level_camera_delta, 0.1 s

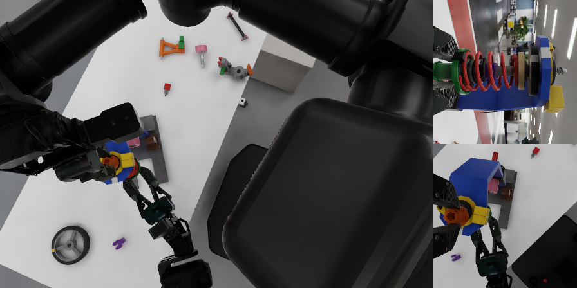R -233 575 63, 0 100 1, 38 1 -92, 22. L -245 773 61, -61 2 80, 80 0 61, 26. Camera 958, 0 98 18, 100 0 0

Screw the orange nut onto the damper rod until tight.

R500500500500500500478 L498495500500500500474
